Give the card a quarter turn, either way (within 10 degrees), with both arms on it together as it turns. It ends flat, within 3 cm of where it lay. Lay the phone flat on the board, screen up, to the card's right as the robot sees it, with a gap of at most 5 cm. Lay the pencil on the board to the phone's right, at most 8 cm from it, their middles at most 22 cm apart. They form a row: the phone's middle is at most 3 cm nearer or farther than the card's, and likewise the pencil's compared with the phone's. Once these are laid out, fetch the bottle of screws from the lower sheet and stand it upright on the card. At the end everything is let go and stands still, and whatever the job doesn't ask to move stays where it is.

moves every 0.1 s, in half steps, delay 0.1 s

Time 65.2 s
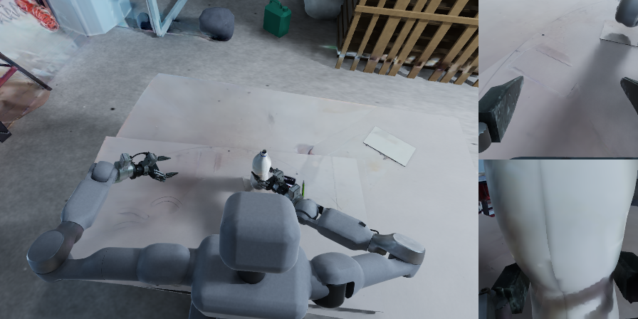C557 R525772412435517574574496567067e644737305 L436767415578548540544502410087e372706294

R489528495
R489524495
R489522495
R491518495498498502490
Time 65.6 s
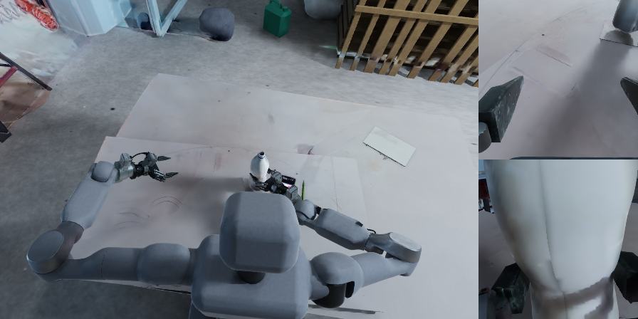C557 R524775412435517574574495567067e643739306 L436767415578548540544502410087e372706294

R493516493
R493514493
R493514493
R491514493
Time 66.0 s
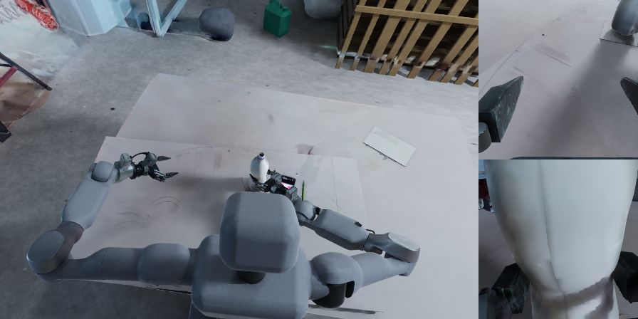C557 R524777412435517574574496567067e642740306 L436767415578548540544502410087e372706294

R491512493
R491508493e497512494
R493504495
R493504495
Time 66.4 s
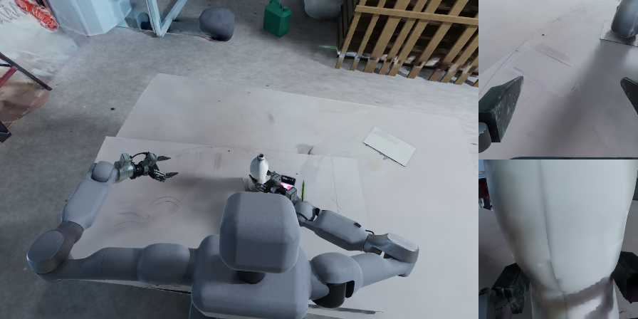C557 R524778412434517574574496567067e642741306 L436767415578548540544502410087e372706294

R493504495
R493504495
R496504497
R498504496
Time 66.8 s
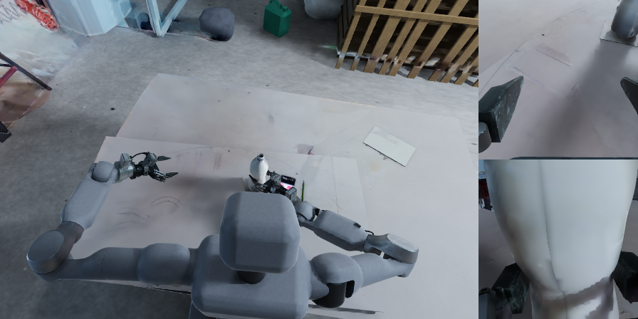C557 R523778412434517573574496567067e642741305 L436767415578548540544502410087e372706294

R498504496
R498502496
R498502498
R498502498
R498502498
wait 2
R500502498500500500522
R500502498500500500522
R502502500500500500519
R504502503500500498507
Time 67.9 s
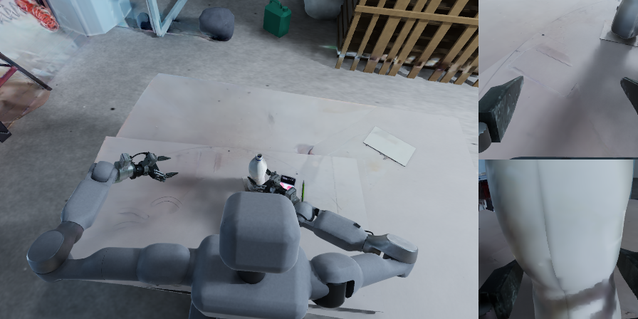C557 R523778411433516573573497568087e642741305 L436767415578548540544502410087e372706294

R504502503
R504502503
R504502502
hold
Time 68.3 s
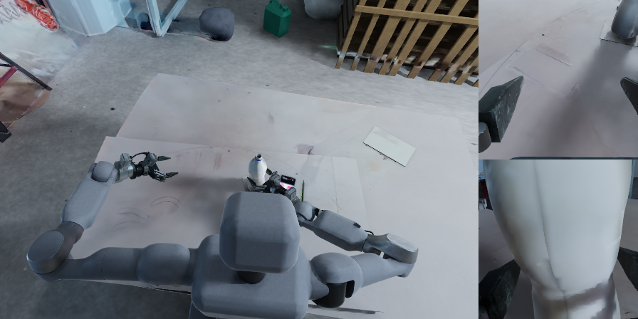C557 R523778412433517573573496568088e642741305 L436767415578548540544502410087e372706294

R516500484
R528500466
R538504449
R541504439
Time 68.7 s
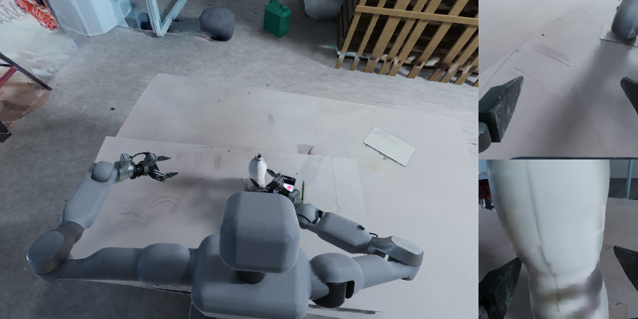C557 R527778408434516573574496567088e644738301 L436767415578548540544502410087e372706294

R531504454
R529494454
R534482448
R531486454
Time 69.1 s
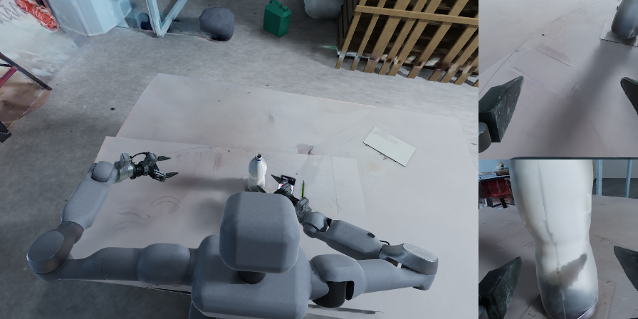C557 R536776398434516573574496567088e649728292 L436767415578548540544502410087e372706294

R527466458
R531442454
R527440460
R519450472
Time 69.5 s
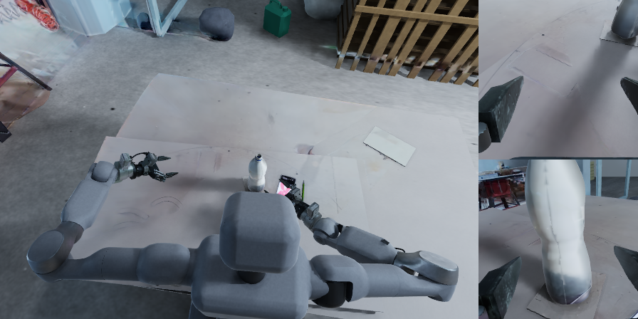C557 R541770390434517573574497568088e652718284 L436767415578548540544502410087e372706294

R506472487
R500488496
R496496498
R496496498
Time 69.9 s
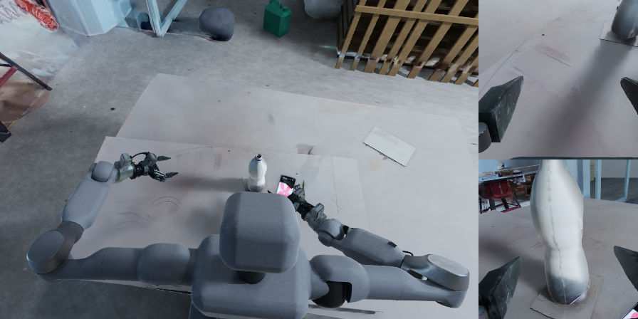C557 R543765388434517573574496568088e653712280 L436767415578548540544502410087e372706294

R498496498
R498496498
hold
hold
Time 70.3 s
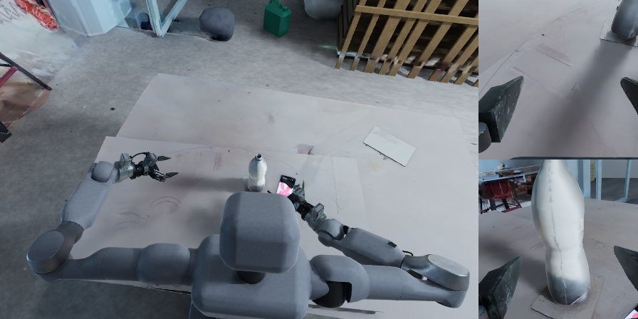C557 R543765388434517573574496568088e653711280 L436767415578548540544502410087e372706294

hold
hold
hold
hold
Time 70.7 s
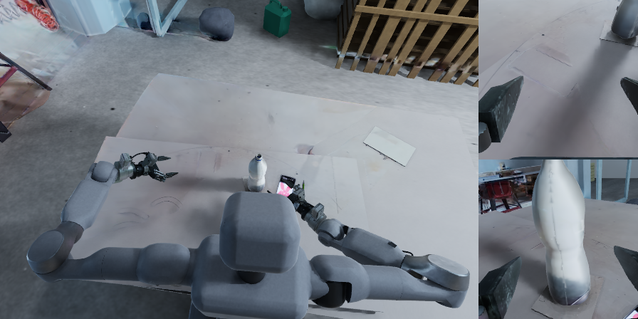C557 R543765388434517573573496568088e653711280 L436767415578548540544502410087e372706294

hold
hold
hold
hold
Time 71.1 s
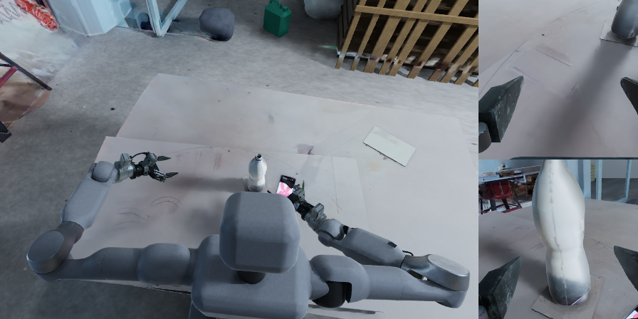C557 R543765388434517573573496568088e653711280 L436767415578548540544502410087e372706294

done
